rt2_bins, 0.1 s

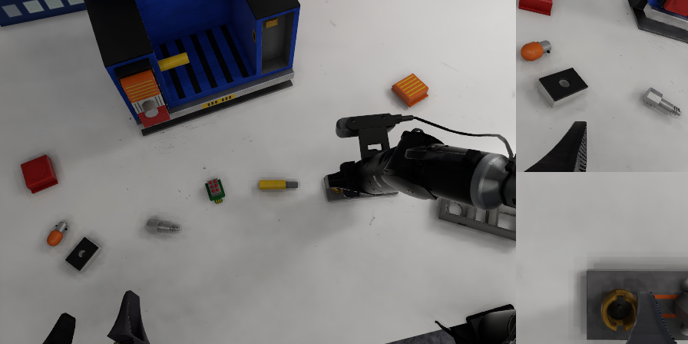R 288 -161 33, 28 -2 -96, -10 -99 -1, 40. L 166 265 114, 90 -15 -41, 1 -93 36, 100. Camera 91 66 683, 36 -9 -93, -24 -97 0

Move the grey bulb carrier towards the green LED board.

0 128 128 128 127 128 128 155 128 128 128 128 128 128 0
